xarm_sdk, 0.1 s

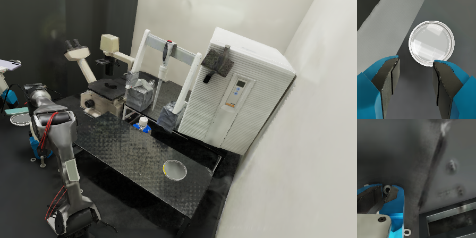R 191 98 12, 2 2 -100, 89 -45 1, 16. L 250 383 97, 27 13 -95, 39 -92 -1, 44. Camera -242 -525 782, 82 19 -54, 38 -88 27
right.set_servo_cartesian([190.7, 97.8, 11.9, 179.7, -1.6, 63.1])
right.set_gripper_position(87)
left.set_servo_cartesian([250.1, 382.5, 97.0, -179.3, -17.5, 22.5])
left.set_gripper_position(240)

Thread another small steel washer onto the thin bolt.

right.set_servo_cartesian([189.3, 96.1, 8.8, 179.9, -1.2, 62.9])
right.set_gripper_position(34)
left.set_servo_cartesian([250.1, 382.6, 97.0, -179.3, -17.6, 22.5])
left.set_gripper_position(238)
